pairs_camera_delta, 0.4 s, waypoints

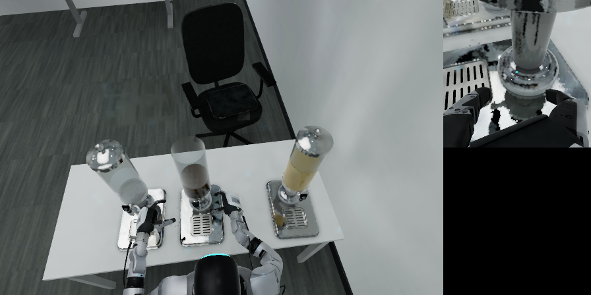R -35 270 1229, -75 25 61, 20 -80 56, 70, tips 11 92 173, 10 182 179, -1 112 105, -22 117 102, -41 127 102. L -239 282 1112, 85 -21 48, -48 -69 54, 88, tips 13 85 167, 17 195 177, 17 112 102, 38 117 97, 57 126 94. Camera 1242, -3 -56 -83

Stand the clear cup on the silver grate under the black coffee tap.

R: position x=+24 y=-3 z=-24 rotation rx=+0.3 ry=-0.4 rz=+1.1 grip=+7 thumb thumb_x=+0 thumb_y=+1 thumb_z=+0 index index_x=+0 index_y=+0 index_z=+0 | L: position x=-57 y=+29 z=-40 rotation rx=-0.2 ry=-7.4 rz=-7.5 grip=+8 thumb thumb_x=+0 thumb_y=+0 thumb_z=+0 index index_x=+0 index_y=+1 index_z=+0
